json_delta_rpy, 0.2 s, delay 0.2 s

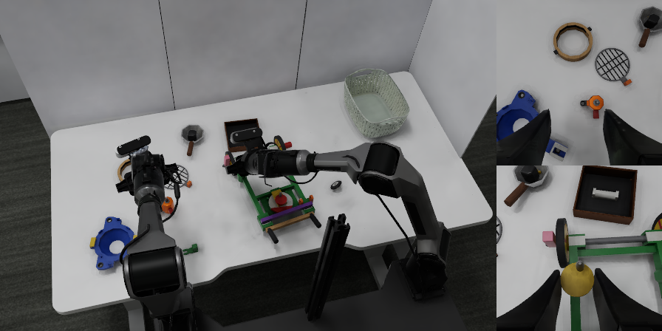R 363 62 112, 62 12 -78, 14 -99 -4, 28. L 296 322 200, 48 10 -87, 22 -98 0, 46. Camera -433 230 1231, 57 -12 -81, -21 -98 0

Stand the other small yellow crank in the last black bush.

{"right": {"position": {"x": 0.8, "y": 1.4, "z": -3.4}, "rotation": {"roll": -0.5, "pitch": -0.2, "yaw": 0.5}, "grip": 0.00}, "left": {"grip": 0.47}}
